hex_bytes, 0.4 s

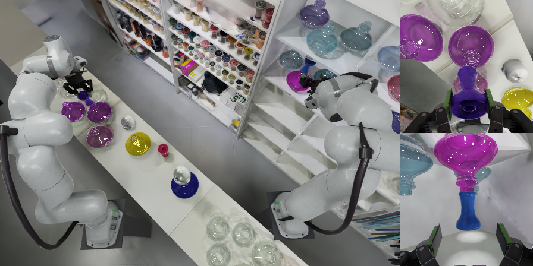R 566 1017 790, 1 38 93, -100 0 1, 87. L -635 1085 718, 1 98 -20, 98 3 19, 54. Camera 1308, -1 91 41, 100 1 0

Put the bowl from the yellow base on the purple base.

8008008008008008000027F38077FD80480780BD5D
